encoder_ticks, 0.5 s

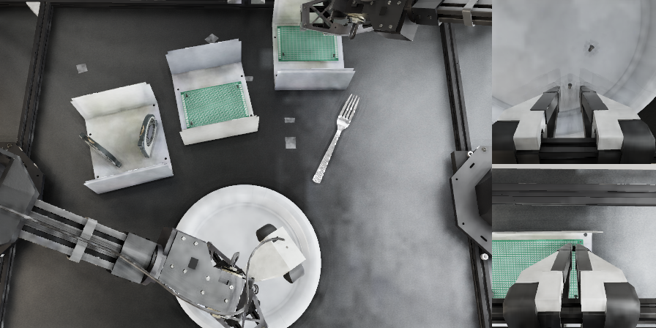R joints -42 21 19 -33 37 72, 358 -168 30, 44 0 -90, 2 -100 1, 3. L joints -20 30 1 0 61 -55, -154 31 22, 1 1 -100, -81 -58 -2, 20. Camera -161 11 788, 29 -1 -96, 0 -100 1
1569,2283,2261,1668,2472,2862,3,1819,2393,2056,2048,2738,1418,20

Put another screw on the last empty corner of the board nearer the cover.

1569,2296,2263,1657,2459,2874,0,1819,2406,2057,2048,2724,1416,20
